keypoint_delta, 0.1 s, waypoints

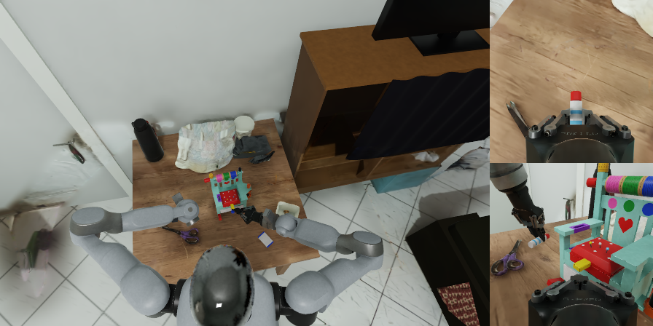R -38 1318 525, -83 37 42, 44 -1 90, 0. L -286 1351 521, -23 91 35, 82 -1 58, 20. Camera 1403, 1 86 52, 100 -2 0

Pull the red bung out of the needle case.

R520500481499503490497503491 L528496482498499497527499525
